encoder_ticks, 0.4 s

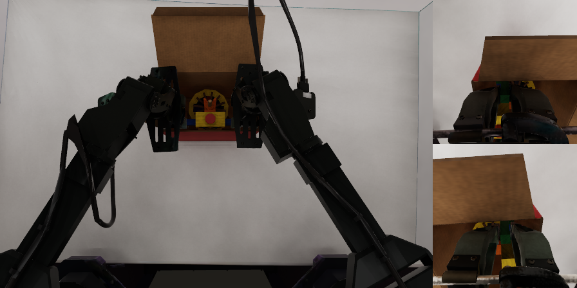R joints 27 21 -8 4 76 119, 399 -63 206, -2 9 -100, -100 5 3, 12. L joints -26 18 -4 -8 71 -116, 399 62 204, 2 -16 -99, 100 0 2, 12. Camera 298 -4 854, 7 -1 -100, -1 -100 1
2352,2282,1955,2096,2911,3399,12,1755,2251,2004,1962,2852,723,12

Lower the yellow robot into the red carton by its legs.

2352,2269,1967,2113,2906,3378,0,1757,2264,2005,1951,2850,732,0
